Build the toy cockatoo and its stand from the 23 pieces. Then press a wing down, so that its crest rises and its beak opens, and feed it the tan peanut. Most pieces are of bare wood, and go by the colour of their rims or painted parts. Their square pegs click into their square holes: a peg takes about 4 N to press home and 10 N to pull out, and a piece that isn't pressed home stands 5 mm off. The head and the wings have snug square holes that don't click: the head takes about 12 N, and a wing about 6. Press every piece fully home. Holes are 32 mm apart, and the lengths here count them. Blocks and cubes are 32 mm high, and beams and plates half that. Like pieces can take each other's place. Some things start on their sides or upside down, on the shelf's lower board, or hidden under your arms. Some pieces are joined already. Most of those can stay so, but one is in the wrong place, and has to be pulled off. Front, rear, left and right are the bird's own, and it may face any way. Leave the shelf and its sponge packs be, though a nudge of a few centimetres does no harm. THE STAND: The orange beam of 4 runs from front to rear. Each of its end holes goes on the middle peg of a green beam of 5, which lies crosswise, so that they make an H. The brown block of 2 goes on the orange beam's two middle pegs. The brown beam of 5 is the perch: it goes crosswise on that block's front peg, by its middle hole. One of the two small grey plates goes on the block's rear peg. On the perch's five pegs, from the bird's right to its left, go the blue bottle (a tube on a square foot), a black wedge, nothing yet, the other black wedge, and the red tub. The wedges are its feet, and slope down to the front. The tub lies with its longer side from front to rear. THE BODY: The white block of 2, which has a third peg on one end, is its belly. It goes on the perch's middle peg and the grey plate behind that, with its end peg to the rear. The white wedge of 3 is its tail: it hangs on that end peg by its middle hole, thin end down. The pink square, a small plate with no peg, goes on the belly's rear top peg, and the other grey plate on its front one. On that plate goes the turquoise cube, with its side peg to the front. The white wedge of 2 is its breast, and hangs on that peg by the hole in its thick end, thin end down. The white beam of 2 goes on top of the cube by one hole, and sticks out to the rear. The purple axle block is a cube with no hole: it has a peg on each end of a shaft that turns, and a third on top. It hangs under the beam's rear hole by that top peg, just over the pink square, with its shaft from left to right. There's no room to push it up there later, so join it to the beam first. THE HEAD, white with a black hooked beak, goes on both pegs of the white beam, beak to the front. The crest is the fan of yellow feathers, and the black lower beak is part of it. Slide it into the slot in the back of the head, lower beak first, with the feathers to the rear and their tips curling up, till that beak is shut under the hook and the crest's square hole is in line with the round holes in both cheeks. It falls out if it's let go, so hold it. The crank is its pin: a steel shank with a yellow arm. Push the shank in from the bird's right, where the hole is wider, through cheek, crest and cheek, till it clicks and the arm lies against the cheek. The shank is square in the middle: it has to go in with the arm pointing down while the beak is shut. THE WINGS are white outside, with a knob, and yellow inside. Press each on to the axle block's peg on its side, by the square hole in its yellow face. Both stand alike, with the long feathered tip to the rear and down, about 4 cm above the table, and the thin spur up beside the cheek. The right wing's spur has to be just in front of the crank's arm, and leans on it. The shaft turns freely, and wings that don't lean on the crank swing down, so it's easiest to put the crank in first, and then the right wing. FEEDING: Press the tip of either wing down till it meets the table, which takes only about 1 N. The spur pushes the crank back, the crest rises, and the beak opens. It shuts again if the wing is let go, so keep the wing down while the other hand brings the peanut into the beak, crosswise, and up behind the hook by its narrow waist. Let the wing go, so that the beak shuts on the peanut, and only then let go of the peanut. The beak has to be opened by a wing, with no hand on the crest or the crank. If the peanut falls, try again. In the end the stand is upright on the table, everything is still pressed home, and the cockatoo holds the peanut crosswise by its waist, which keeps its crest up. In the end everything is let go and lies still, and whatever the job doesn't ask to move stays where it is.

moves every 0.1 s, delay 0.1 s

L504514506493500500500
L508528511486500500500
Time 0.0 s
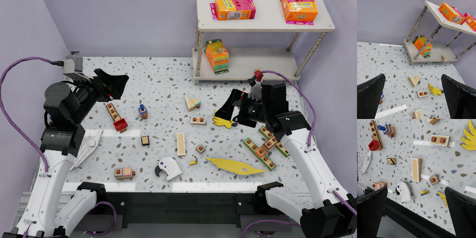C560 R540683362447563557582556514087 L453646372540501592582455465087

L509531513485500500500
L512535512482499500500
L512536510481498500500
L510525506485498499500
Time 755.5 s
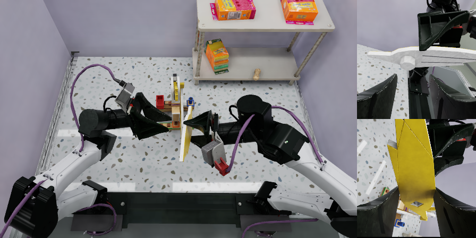C560 R503654328404528503477415547050 L492655336597475500490463408050

R499479496504498506490
R499480496504498506490
R499480496504498506490
R499480495504498506490 L504500499
R499480495504498505490 L507499499
R500481495504498505490 L508499500499500499500
R500481496504498505490 L509499501
R500482496504499505490 L510500504
R500482496504499505490 L509499505
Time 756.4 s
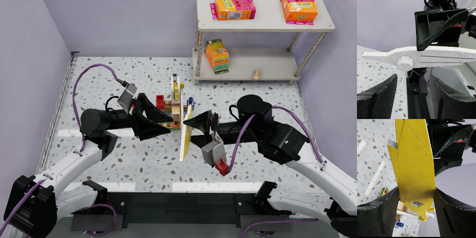C560 R503653328404527503477415547050 L493655335597475497488463408050

R500482496504499505490 L509498505
R500482496504499505490 L509498506498497500500
R500482496504499505490 L507499506498497500500
R500483497504499505490 L505500506498497500500
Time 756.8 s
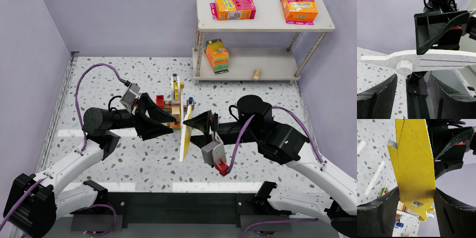C560 R503653327404527503477414547050 L495654335597475497487464408050

R501484498503499505490 L503502506498497500500
R501484498503499505490 L503502505498498500500
R501485498503499504490 L503502505498498500500
R501485498503499504490 L503502505498498500500
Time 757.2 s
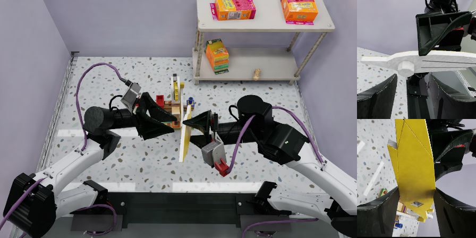C560 R503652327404527503478414546050 L496654335597475497488464408050

R501485497503499504490 L502501504
R501486497503499504490 L502500504
R501487498503499504490 L502500503
R501487498503499504490 L502500503
R501487498503499504490 L502500503
R501487498503499504490 L502500503
R501487497503499504490 L502500504
R501487497502499504490 L502500504
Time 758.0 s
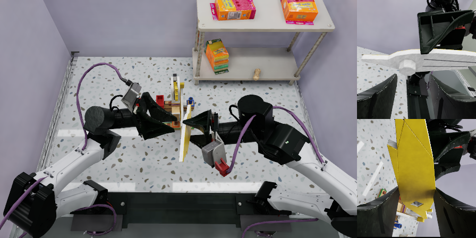C560 R503652327403526503478414546050 L496654335597475497488463408050

R501490498502499503490 L502500503
R500492498 L502500503
R500494498 L502500503
R500494498 L502500504
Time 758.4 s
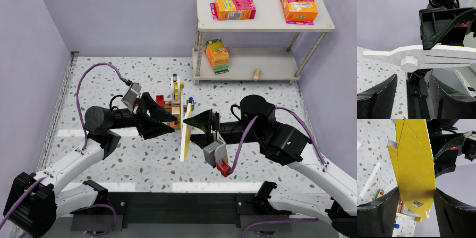C560 R503650327403524503480413544050 L496654335597475497488463408050

R500495498 L502500503
R500495498 L502500503
R500495498 L502500503
R500495498 L502500503
R500495498 L502500502
R500495498 L502500502
R500495498 L502500502
R500495498 L501500502
